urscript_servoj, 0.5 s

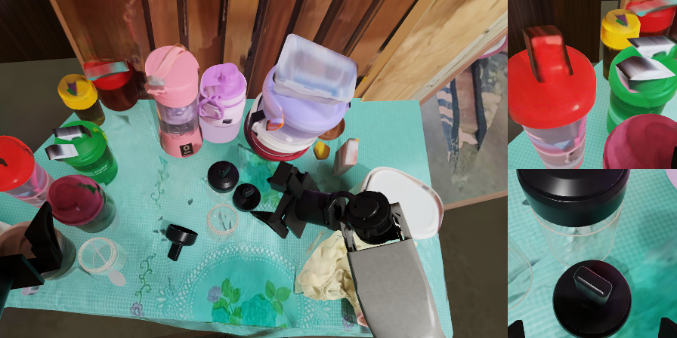R joints 13 -7 1 103 29 -24 60, 466 -120 66, 41 61 -67, 82 -57 -1, 73. L joints -31 3 4 -125 4 27 1, 438 259 191, 92 2 -40, 2 -100 0, 89. Camera 309 18 646, 35 -20 -92, -13 -98 16
servoj([0.2315, -0.1305, 0.0157, 1.7916, 0.5058, -0.4186, 1.0548]) # right
rq_move(49) # right
servoj([-0.5488, 0.0543, 0.0649, -2.1778, 0.0736, 0.4679, 0.0130]) # left
rq_move(2) # left

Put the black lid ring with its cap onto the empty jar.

servoj([0.1956, -0.0996, 0.0441, 1.6939, 0.5252, -0.3713, 0.9931]) # right
rq_move(50) # right
